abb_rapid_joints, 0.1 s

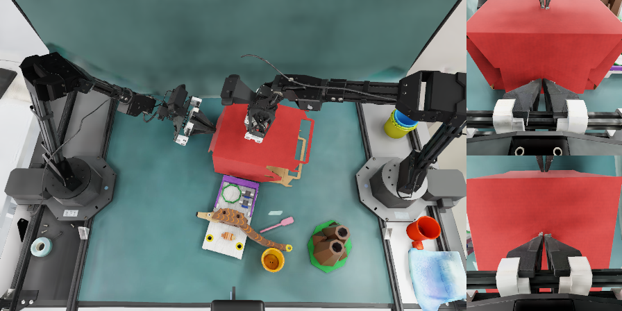R joints -19 9 9 0 56 -6, 143 -44 139, 7 28 -96, 97 -23 1, 0. L joints 47 21 42 -108 60 153, 175 74 64, -23 -92 -32, -97 24 0, 0. Camera -304 -1 906, 42 1 -91, 0 -100 -1
T_ROB_R: MoveAbsJ [-18.8,8.6,9.1,0.3,55.8,-5.7], vmax, fine, tool0;
T_ROB_R: g_MoveTo 0.0;
T_ROB_L: MoveAbsJ [47.5,21.2,41.9,-107.7,60.4,153.1], vmax, fine, tool0;
T_ROB_L: g_MoveTo 0.0;

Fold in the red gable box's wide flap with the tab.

T_ROB_R: MoveAbsJ [-18.9,9.7,9.5,0.0,56.2,-5.5], vmax, fine, tool0;
T_ROB_L: MoveAbsJ [43.6,24.4,39.2,-112.7,62.0,154.7], vmax, fine, tool0;
